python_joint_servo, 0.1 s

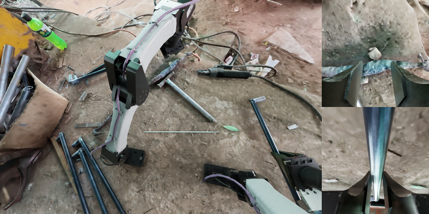R joints -72 77 37 -49 -9 88, 116 -393 32, 16 2 -99, -34 94 -3, 19. L joints -20 144 140 -69 -24 -55, 515 83 80, 40 28 -87, 61 -79 3, 47. Camera 94 6 551, 28 16 -95, 17 -98 -11
right.servo_j([-1.263, 1.338, 0.646, -0.853, -0.159, 1.529])
right.gripper.move(0.019)
left.servo_j([-0.353, 2.508, 2.443, -1.200, -0.410, -0.957])
left.gripper.move(0.047)

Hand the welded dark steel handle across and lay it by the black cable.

right.servo_j([-1.267, 1.352, 0.604, -0.843, -0.191, 1.525])
right.gripper.move(0.000)
left.servo_j([-0.355, 2.508, 2.449, -1.211, -0.406, -0.960])
left.gripper.move(0.048)
